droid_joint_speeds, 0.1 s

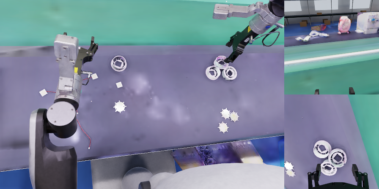R joints 85 49 -96 -74 14 48 79, 452 -291 96, -13 6 -99, 91 -40 -14, 69. L joints 18 13 -2 -120 -10 27 -6, 465 234 147, 95 -14 -27, -15 -99 -2, 69. Camera 158 191 707, 23 -22 -95, -10 -98 20

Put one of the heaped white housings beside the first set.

[0.10, -0.22, -0.44, 0.24, 0.31, -0.22, -0.20, 0.00, 0.00, 0.00, 0.00, 0.00, 0.00, 0.00, 0.00, 0.00]
